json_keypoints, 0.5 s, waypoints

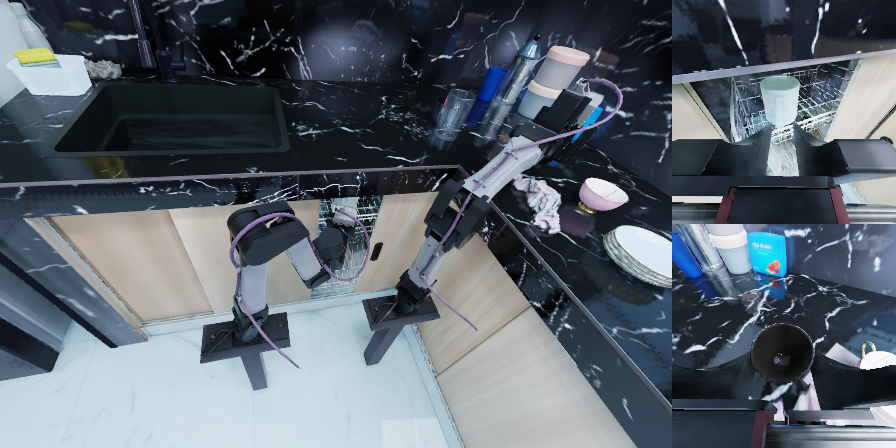R 188 -621 84, 43 -88 -19, -90 -44 0, 77. L 249 -79 -187, 91 -38 16, -39 -92 -1, 33. Camera -331 150 416, 65 -24 -72, -22 -97 11
{"right": {"points": [136.9, -514.6, 105.8, 231.9, -599.5, 83.5, 145.0, -641.8, 83.6]}, "left": {"points": [139.7, -32.7, -206.0, 238.6, -103.2, -186.9, 259.2, -54.0, -186.3]}}

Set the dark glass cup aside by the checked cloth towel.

{"right": {"points": [131.9, -516.4, 79.5, 223.1, -602.9, 55.6, 142.8, -641.7, 55.7]}, "left": {"points": [139.9, -33.5, -206.2, 239.1, -103.6, -186.5, 259.6, -53.5, -186.2]}}
